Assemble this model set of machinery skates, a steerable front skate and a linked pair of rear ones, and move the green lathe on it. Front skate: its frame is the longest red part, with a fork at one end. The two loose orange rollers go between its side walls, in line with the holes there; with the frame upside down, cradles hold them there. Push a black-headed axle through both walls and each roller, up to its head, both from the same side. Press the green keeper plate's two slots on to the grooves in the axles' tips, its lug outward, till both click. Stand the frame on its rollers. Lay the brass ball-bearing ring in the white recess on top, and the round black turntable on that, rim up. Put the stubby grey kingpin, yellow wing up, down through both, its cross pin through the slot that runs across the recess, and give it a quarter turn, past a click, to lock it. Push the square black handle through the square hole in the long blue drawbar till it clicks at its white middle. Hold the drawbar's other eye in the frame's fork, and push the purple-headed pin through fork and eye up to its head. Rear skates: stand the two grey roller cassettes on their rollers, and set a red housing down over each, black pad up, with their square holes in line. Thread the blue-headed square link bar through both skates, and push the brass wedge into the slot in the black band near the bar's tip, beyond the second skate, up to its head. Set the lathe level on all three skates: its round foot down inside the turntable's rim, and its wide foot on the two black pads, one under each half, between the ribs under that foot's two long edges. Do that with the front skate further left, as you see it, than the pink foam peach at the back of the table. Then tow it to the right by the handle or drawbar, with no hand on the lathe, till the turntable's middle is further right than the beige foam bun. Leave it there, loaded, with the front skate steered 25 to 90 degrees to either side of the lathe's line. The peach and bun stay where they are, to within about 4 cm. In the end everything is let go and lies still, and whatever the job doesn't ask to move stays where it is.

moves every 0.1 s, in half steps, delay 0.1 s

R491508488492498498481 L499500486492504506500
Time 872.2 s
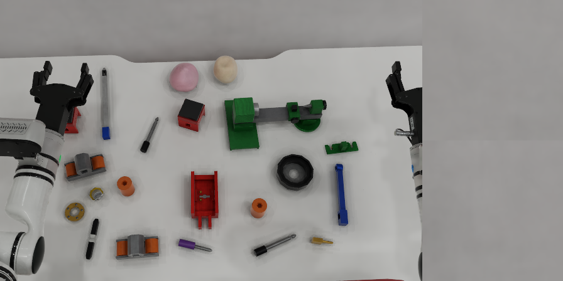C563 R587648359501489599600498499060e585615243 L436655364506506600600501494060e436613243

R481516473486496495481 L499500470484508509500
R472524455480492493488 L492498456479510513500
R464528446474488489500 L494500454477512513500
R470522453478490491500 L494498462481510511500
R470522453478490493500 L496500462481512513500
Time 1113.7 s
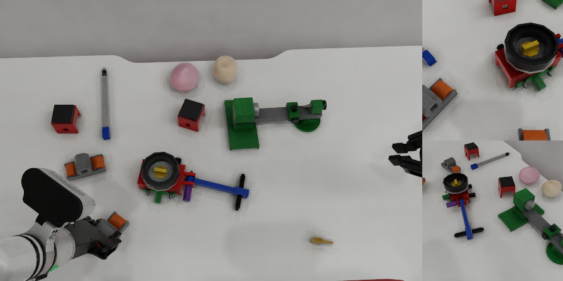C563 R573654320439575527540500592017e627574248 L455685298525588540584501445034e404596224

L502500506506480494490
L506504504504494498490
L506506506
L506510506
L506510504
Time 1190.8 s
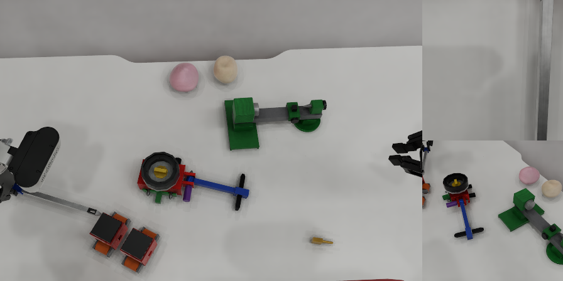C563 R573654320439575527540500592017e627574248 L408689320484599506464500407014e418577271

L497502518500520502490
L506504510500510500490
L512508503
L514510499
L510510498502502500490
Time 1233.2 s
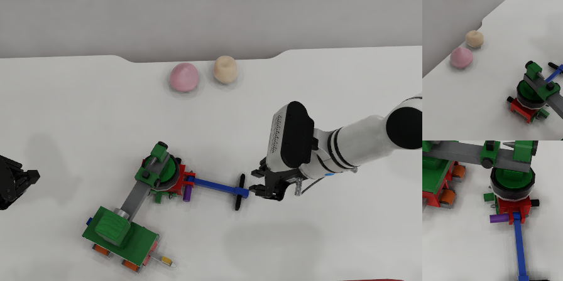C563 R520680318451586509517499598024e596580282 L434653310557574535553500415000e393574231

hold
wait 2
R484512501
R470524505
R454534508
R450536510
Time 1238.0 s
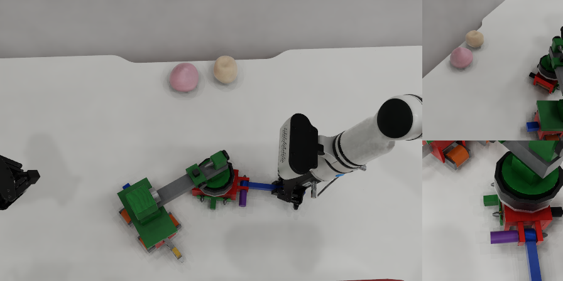C563 R532695320461592504509500600010e589588281 L434653310557574535553500415000e393574231

R544498496
R544500496
R544500496
R544500494
R544500494
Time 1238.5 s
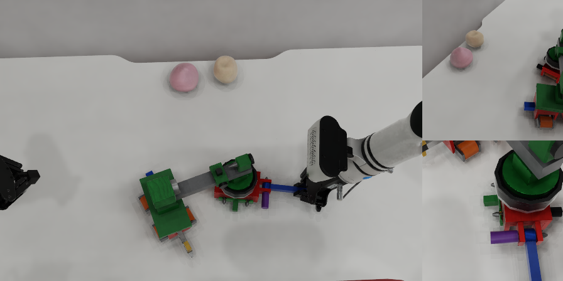C563 R543695319461592504509500600010e596587278 L434653310557574535553500415000e393574231

R544498496
R535498488500510500491
R527500481500518500491
R513500473502522500491
R507500466500528500491
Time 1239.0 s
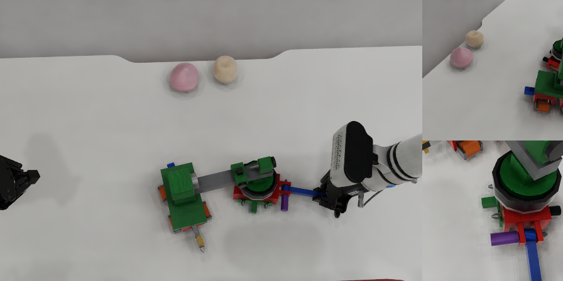C563 R551695316461592507519500598010e604586273 L434653310557574535553500415000e393574231

R502502464502526504491e539492470
R501502468504524506491e535500468
R499502476502516504491
R499502480502512502491
R497502484504514504491
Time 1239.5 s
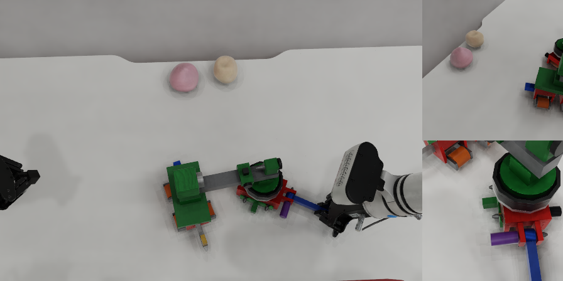C563 R551695309461591517540501591010e611584268 L434653310557574535553500415000e393574231

R497502482504512504491e517514469
R499502486502506502491e513518471
R497502486502508504491
R495502484502512506491
R495502486502508504491
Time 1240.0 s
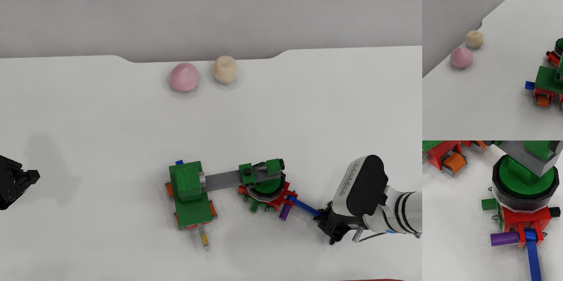C563 R551696306460589524551500586010e614587262 L434653310557574535553500415000e393574231

R494502490502504504491
R494504492504504506491
R496502494502504506491
R496500496
hold
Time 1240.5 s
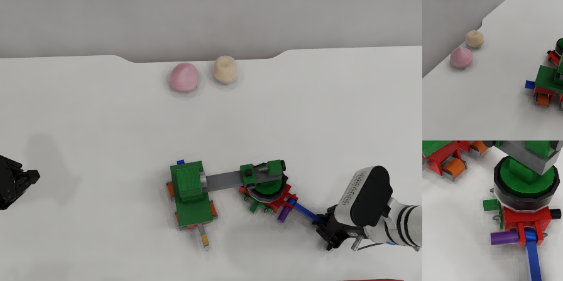C563 R550697304458587526554500584010e616589257 L434653310557574535553500415000e393574231

hold
R500500500500500500514
R500500500500500500507
R500500500500500500505
hold
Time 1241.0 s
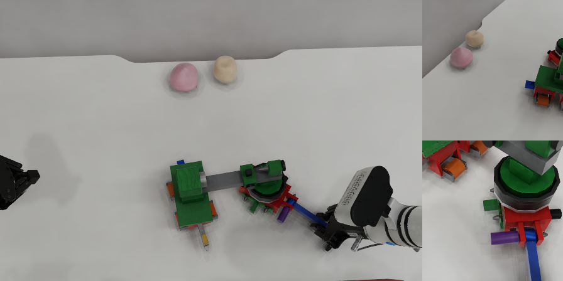C563 R550697304458587526554500584018e616589257 L434653310557574535553500415000e393574231

hold
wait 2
R504490496
R508480494
R516472491
R521466489
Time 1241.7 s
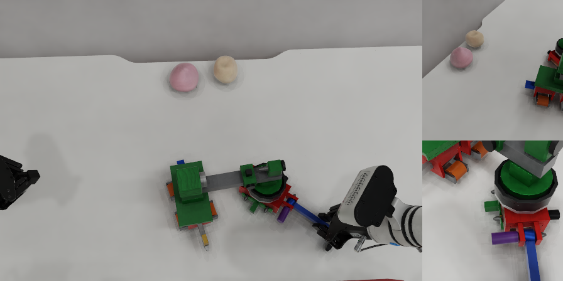C563 R551694303458587526554500584017e618587256 L434653310557574535553500415000e393574231

R531462481
R539458476
R545460474
R543462476
R525480483
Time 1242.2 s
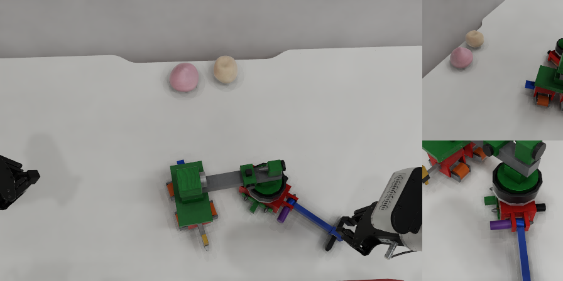C563 R559684299458587526553500584017e625578252 L434653310557574535553500415000e393574231

R508494492
hold
hold
hold
R502484502
R502466504
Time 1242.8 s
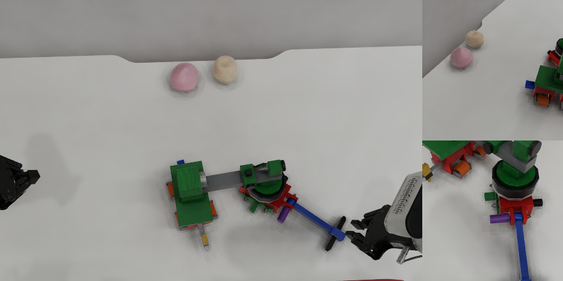C563 R562682297458587526554500584017e627573251 L434653310557574535553500415000e393574231

R511446527504494506500
R520440543506490510500
R528456547506498506500
R530444557505498512500
R531432563505492516500
